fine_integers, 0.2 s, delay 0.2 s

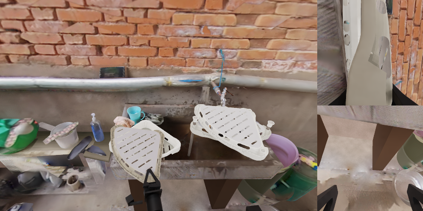R 387 -299 21, 80 -5 -59, 4 -99 14, 89. L 525 84 123, 98 17 14, -13 -6 99, 41. Base. Camera 152 58 757, 81 -2 -59, -2 -100 1
38701,-29904,2094,27084,1432,13576,8910,52470,8442,12297,10559,12130,14335,4150,0,0,0

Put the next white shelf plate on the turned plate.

38717,-29922,2096,27081,1430,13573,8910,52188,8168,11894,10621,12232,14207,0,-19,-17,-3
